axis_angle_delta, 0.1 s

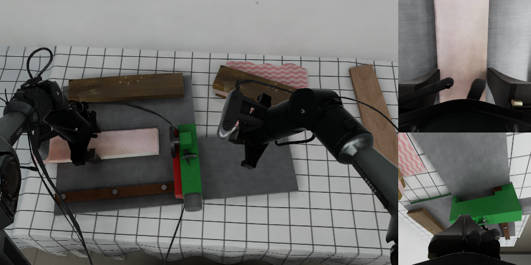R 321 -36 162, 14 49 -86, -98 19 -5, 0. L 333 281 43, 2 -20 -98, -99 -15 2, 63. Camera -12 -8 876, 43 6 -90, 8 -100 -2

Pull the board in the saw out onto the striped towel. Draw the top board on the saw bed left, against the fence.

right position: 0.0 0.0 0.0; rotation: 0.90 0.35 0.25 0.1
left gripper: 4.9
